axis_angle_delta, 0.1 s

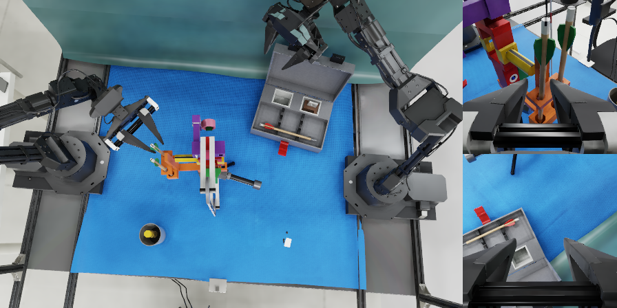R 231 -103 348, -33 40 -86, 61 78 13, 51. L 13 171 272, -58 -78 -23, -79 61 -6, 23. Camera -195 -21 1047, 25 1 -97, 8 -100 1

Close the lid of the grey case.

right position: 1.8 -3.5 -1.8; rotation: -0.55 -0.68 0.49 8.1; gripper: 5.2
left position: 0.7 1.2 0.5; rotation: -0.22 -0.97 -0.07 0.1; gripper: 2.4
